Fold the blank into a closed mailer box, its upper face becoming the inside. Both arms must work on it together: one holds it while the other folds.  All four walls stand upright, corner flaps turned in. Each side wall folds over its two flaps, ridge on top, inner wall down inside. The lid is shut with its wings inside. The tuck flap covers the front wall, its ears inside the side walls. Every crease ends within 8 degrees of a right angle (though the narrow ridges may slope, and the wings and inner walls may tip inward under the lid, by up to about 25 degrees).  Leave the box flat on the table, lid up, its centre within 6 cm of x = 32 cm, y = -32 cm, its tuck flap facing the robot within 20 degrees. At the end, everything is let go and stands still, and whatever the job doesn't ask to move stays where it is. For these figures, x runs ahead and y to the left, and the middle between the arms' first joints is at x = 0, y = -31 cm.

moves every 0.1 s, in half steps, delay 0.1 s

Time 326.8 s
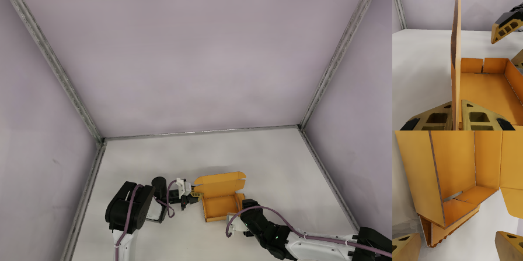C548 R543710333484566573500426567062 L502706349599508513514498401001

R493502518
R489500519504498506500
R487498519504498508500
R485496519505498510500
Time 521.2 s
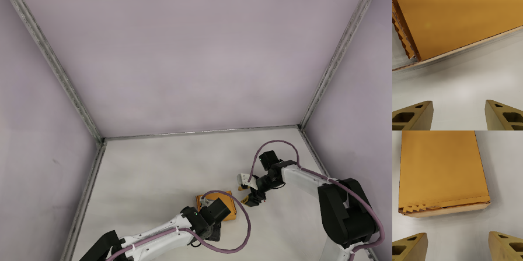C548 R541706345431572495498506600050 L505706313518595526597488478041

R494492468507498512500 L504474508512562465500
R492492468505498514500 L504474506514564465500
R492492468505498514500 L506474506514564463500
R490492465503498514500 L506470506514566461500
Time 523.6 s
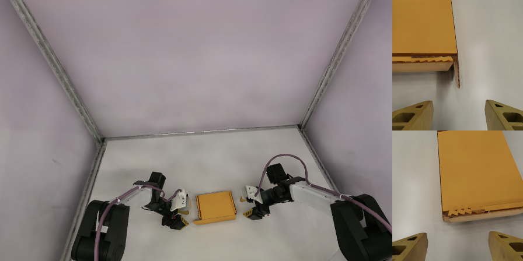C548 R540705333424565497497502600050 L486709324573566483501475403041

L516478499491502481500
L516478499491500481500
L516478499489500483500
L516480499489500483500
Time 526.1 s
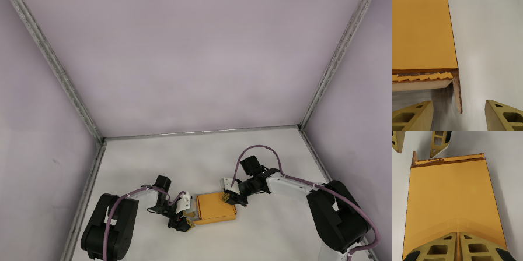C548 R521706342426567493495504600000 L492714323579559481498472404041

R486522535504504496500 L513516491
R490524532504504496500 L511512491
R492526528504504498500 L509512490
R495528526504504498500 L509512488
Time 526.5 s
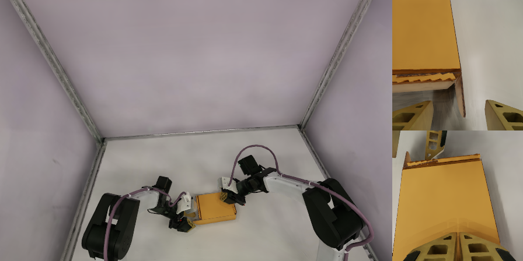C548 R520707343426567494495504600000 L493715323579559482499472404041

R495530524 L507512488
R497534520 L507510490
R497534518 L504506496
R499532514
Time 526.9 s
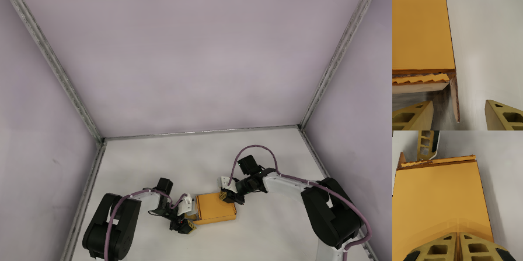C548 R519707345426567495496503600000 L494716322579559481498471404041

R499530512
R501528512
R501530512
R501530510
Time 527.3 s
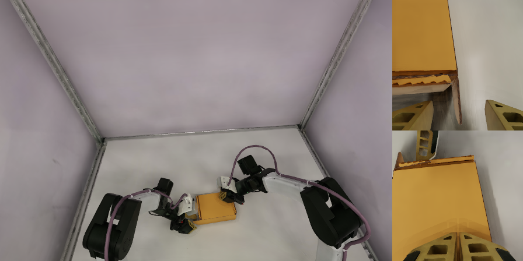C548 R519707345425566496496502600000 L494716322579559482499472404041

R501526510
R502514508
R502516506
R502514506
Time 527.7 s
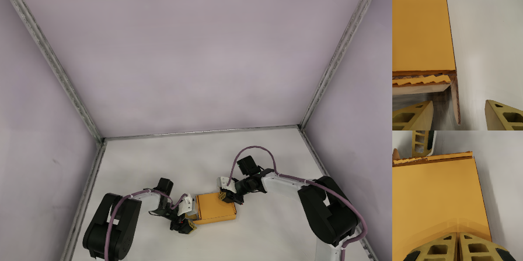C548 R518709346425566496496502600000 L494716322579559482499472404041

R504514504
R504514502
R506514498498500494500
R506514496496500494500
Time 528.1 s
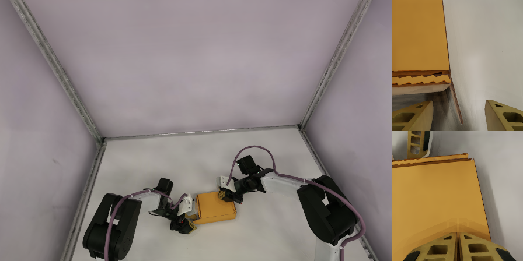C548 R518709347425566497496501600000 L494716322579559482499472404041

R508514494496500494500
R508514494496500494500
R508512494496500494500
R508512492496500494500
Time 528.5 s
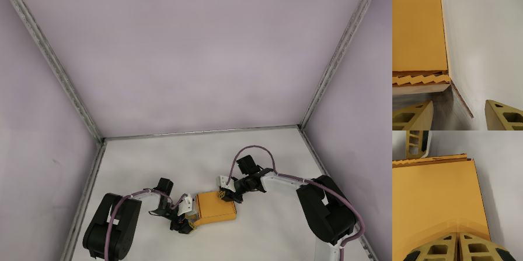C548 R518709347425566497496500600000 L494716322579559482499472404041

R508512492496500494500
R509512490496500494500
R507512490496500494500
R507512488496500494500
R509512486496500496500
R509512484496500496500
R509512482496500494500
R509512482496500494500
R509512480496500494500
R509512478496500494500
R509512478496500494500
R509512478496500494500
R509512478496500494500
R509512478496500494500
R509512478496500494500
R509512478496500494500
R509512478496500494500
R509512478496500494500
R509512478496500494500
R509512478496500494500
R509512478496500494500
R509512478496500494500
R509512478496500494500
R509512480496500494500
R507510482496500494500
R507510484496500494500
R507510486496500494500
R507508486496500494500
R507508486496500494500
R507506486496500494500
R507506486496500494500
R505506486496500494500
R505504486496500494500
R505504486496500496500
R505502488496500496500
R505502488496500496500
R505502486496500494500
R505502488496500494500
R505502488496500494500
R505502488
R505502488
R505502488
R505502488
R505502488
R505502488
R505502488
R505502488
R505502488
R505502490 L504500496500490500517
R503504490 L509498490500480500517
R502504492 L514494493502472498510
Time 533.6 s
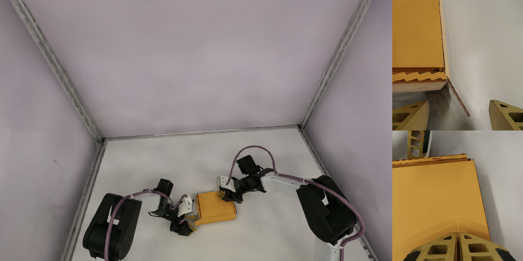C548 R518709347425566497496500600000 L494717320579558482500470405052

R502506494 L518490499504468498500
R502506494 L513490515506474500500
R502506494 L513490519506472500500
R504506492 L513490519506470500500
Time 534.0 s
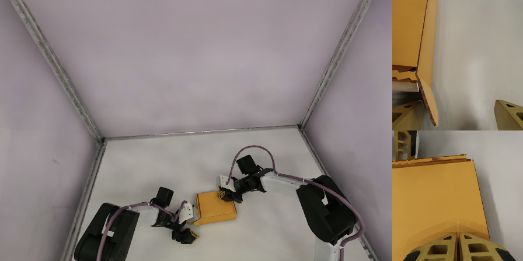C548 R518709347425566497496500600000 L496717316581557489510468406057

R504506492 L509490517506472500500
R504506492 L511488517506470500500
R504506492 L511488519506468500500
R504506494 L509490517506472500500
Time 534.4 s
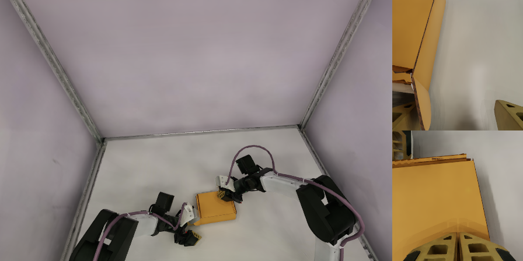C548 R518709347426567497496500600000 L497717315582557498519468407057

R504504494 L507488520506478500500
R504506492 L503490524504484500500
R504506494 L501490522506488500500
R504504494 L501490520508490500500
